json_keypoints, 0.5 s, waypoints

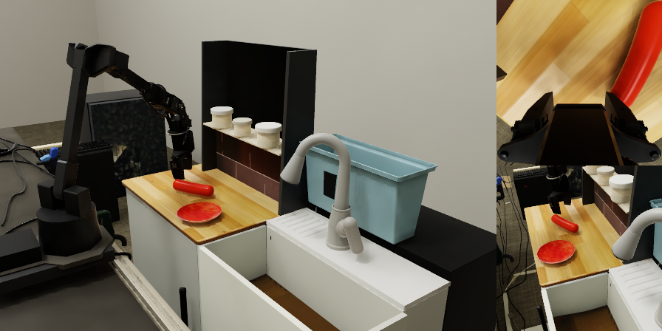R 317 173 37, 10 1 -99, -71 -70 -8, 56. Camera -154 -830 427, 52 79 -33, 83 -56 -1
{"arm": {"points": [305.1, 171.7, 156.1, 344.3, 199.8, 39.9, 290.5, 146.5, 33.7]}}

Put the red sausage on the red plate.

{"arm": {"points": [305.2, 138.2, 175.5, 341.9, 160.5, 57.1, 280.7, 115.5, 54.1]}}
